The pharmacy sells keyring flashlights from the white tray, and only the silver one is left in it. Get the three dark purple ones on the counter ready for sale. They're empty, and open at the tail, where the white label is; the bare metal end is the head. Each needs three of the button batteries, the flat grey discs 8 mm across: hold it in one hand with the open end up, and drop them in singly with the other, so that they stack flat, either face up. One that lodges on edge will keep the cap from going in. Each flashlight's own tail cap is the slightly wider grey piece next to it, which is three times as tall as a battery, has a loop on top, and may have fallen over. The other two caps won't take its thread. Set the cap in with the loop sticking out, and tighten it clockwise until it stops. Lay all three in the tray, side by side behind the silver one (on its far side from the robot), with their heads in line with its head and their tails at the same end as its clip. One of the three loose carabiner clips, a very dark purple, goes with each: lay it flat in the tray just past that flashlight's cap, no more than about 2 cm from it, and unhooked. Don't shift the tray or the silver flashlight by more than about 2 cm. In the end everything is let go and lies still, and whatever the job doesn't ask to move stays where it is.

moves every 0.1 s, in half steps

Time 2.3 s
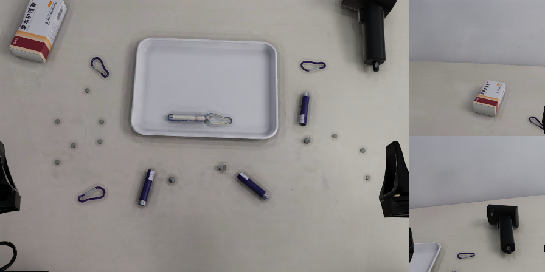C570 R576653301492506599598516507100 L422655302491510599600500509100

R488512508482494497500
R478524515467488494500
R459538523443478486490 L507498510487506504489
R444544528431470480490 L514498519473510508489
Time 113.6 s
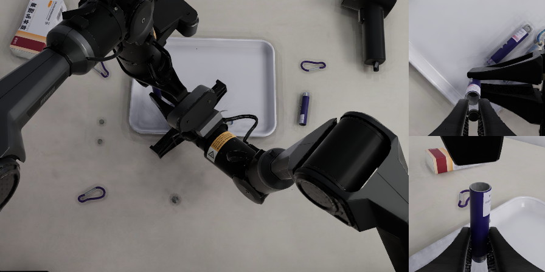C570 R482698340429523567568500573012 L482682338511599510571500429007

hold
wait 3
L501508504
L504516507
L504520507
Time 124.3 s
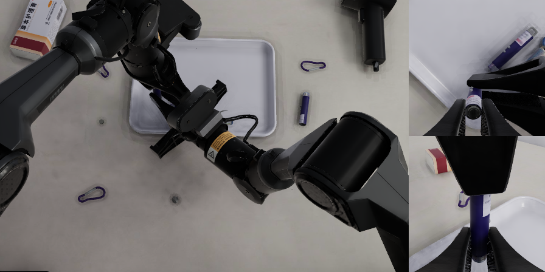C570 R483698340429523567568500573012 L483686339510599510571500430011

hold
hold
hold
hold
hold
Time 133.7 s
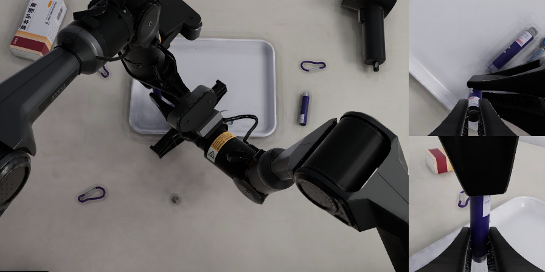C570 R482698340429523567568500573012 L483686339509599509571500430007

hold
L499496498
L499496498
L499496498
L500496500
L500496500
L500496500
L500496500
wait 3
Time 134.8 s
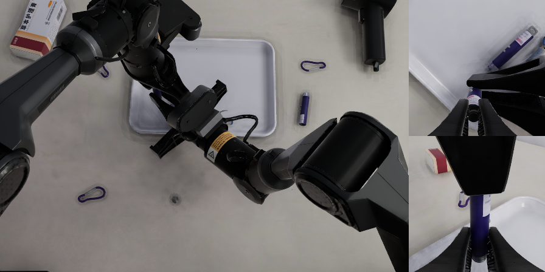C570 R482698340429523567568500573012 L483686339510599509571500430007

hold
hold
L500500500500500500514
L500500500500500500508
hold
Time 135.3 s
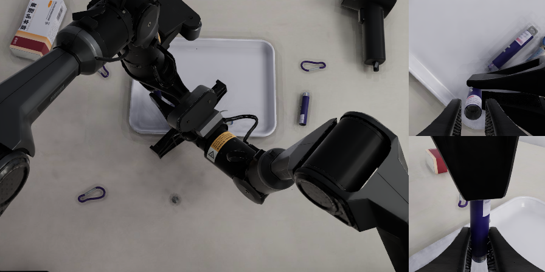C570 R482698340429523567568500573012 L483686339510599509571500430016

hold
hold
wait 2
L492486488
L485474478
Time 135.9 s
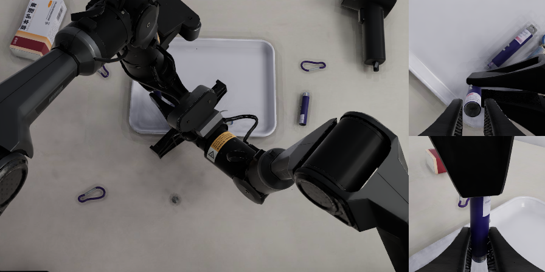C570 R482698340429523567568500573012 L482685338510599510571500430015

R510492512507502496500 L466482439499512503500
R519486521514506491500 L451496404500522506500
R537472539526510483500 L455518382500564513500
R552460551535514478500 L469530382501598516500
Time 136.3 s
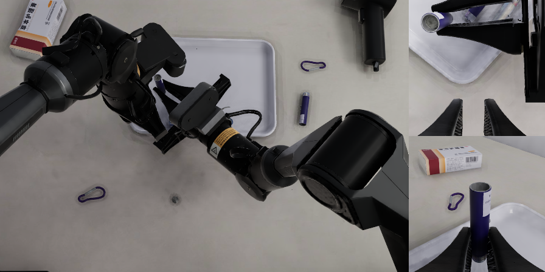C570 R485695343431521569569490572012 L476684322508599507557501418015

R554460550533516479500 L479538385502624518500
R547464542528514483500 L481540385502632518500
R529480525517510488500 L482542390499636517500
R514490512509506495500 L486540395497636516500
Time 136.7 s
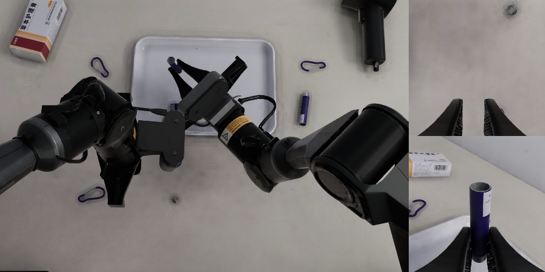C570 R491690349437517576572475565012 L473690303503600501488501401015

R508496506 L523552426498630513508
R506498505 L558562450499624509508
R505498503 L584568486501602504512
R505500503 L593570509501584504508
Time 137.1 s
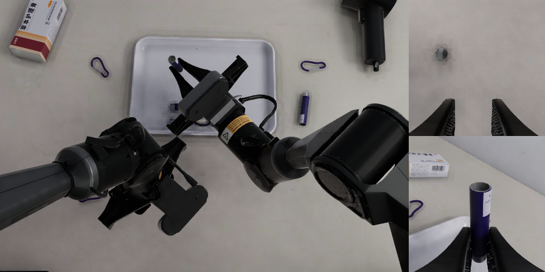C570 R491690349437516576572474565012 L480698294500600498434498425026

R503500503 L571562513503552501505
L548556506501528502500
L519546500501512502500
L509538501501506504500
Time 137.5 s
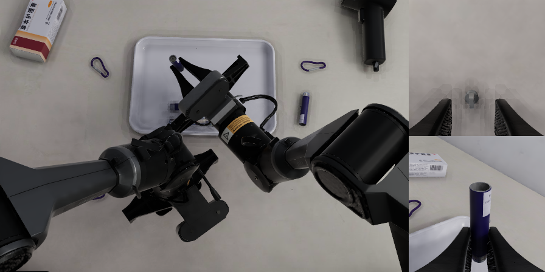C570 R492690349438516577572474564012 L490707295500600499419500441031

L503524501
L496518501
L494512502
L494512500
L494512500
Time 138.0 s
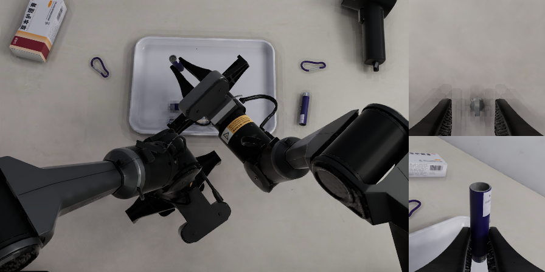C570 R492690349438516577572474564012 L491708295500600499419500442031

L492512500
L494508502
L496504501
hold
